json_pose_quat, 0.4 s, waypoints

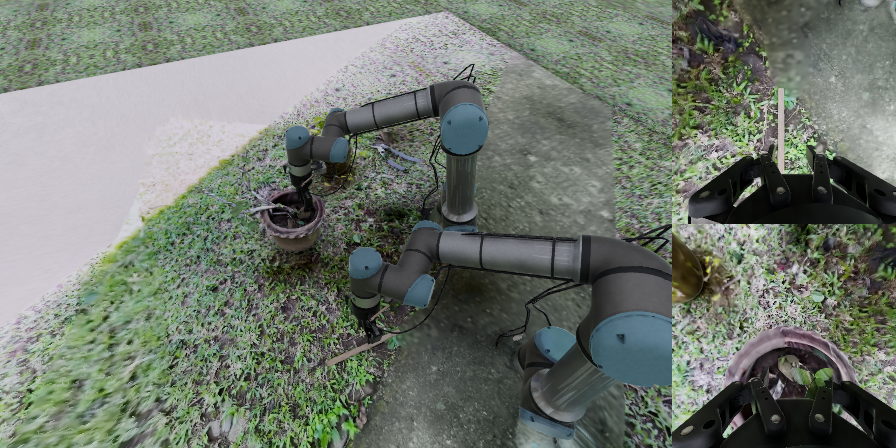R 578 -381 181, 0 0 -100, -18 98 0, 68. L 477 138 168, -4 16 -99, -20 96 17, 54. Camera 645 492 1130, -13 -62 -78, -98 21 0
{"right": {"position": [0.578, -0.381, 0.181], "rotation": [0.000, 0.091, -0.996, -0.001], "gripper": 0.068}, "left": {"position": [0.477, 0.138, 0.168], "rotation": [0.012, 0.103, -0.991, -0.083], "gripper": 0.054}}

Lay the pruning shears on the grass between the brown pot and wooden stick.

{"right": {"position": [0.453, -0.415, 0.209], "rotation": [0.000, 0.075, -0.997, 0.000]}, "left": {"position": [0.477, 0.139, 0.168]}}
